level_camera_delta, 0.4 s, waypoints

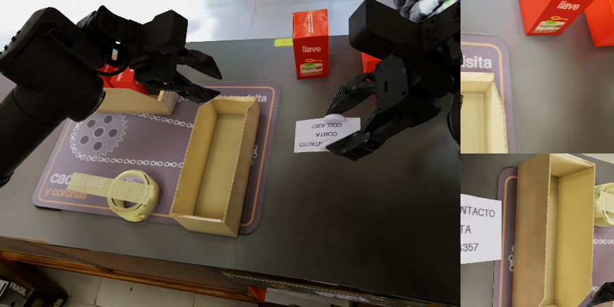R 39 502 289, -64 76 8, 14 1 99, 58. L -160 536 447, 51 84 18, -17 31 -94, 28. Camera 696, -21 86 46, 97 24 0

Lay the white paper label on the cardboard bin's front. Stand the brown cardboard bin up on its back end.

R500500500500500500489 L495567528464496506525
